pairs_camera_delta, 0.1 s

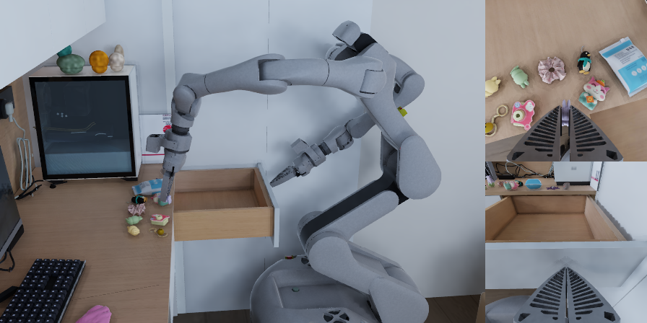R 126 91 2149, -81 57 12, -10 -33 94, 0. L -262 118 1759, -25 90 37, 16 -34 93, 13. Camera 768, 0 -94 -34

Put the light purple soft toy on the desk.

R: position x=+0 y=+0 z=+0 | L: position x=-12 y=+24 z=-9 rotation rx=-0.2 ry=+0.1 rz=-0.4 grip=-13
